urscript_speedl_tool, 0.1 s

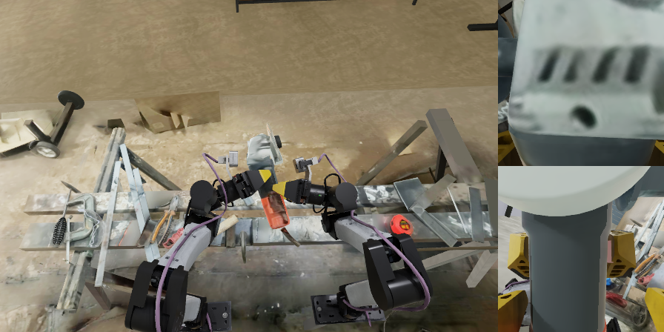R 52 714 377, -98 -13 13, -6 88 48, 94. L 25 685 402, 91 -14 39, 7 -89 -46, 67. Camera 998, -2 85 53, 100 3 0

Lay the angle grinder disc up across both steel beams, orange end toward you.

speedl(in_tool([-0.005, 0.007, 0.076, 0.06, -0.13, 0.05]), a=5) # right
rq_move(12) # right
speedl(in_tool([-0.002, 0.002, 0.004, 0.00, 0.00, 0.00]), a=5) # left
rq_move(183) # left
